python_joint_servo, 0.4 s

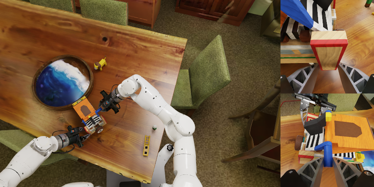R joints 162 82 -156 -60 10 -1 74, 453 186 194, -16 68 -72, 75 56 36, 15. L joints -97 -14 139 -110 -61 -7 -28, 342 282 87, 41 -58 -70, -81 -58 0, 31. Camera 55 -39 1285, 41 -1 -91, -4 -100 -1
right.servo_j([2.820, 1.428, -2.730, -1.049, 0.170, -0.026, 1.293])
right.gripper.move(0.015)
left.servo_j([-1.684, -0.245, 2.433, -1.928, -1.068, -0.130, -0.493])
left.gripper.move(0.031)

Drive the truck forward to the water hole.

right.servo_j([2.801, 1.354, -2.720, -1.183, 0.182, 0.033, 1.296])
right.gripper.move(0.000)
left.gripper.move(0.019)
